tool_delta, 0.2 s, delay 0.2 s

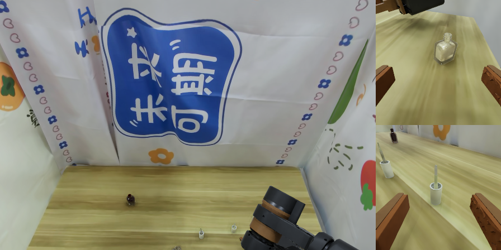R 178 837 377, -66 26 70, 72 -4 70, 46. L 3 832 206, 95 30 10, 14 -9 -99, 65. Camera 887, -2 68 74, 100 2 0

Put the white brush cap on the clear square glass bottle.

R493496500497500504498 L496513540496504512498
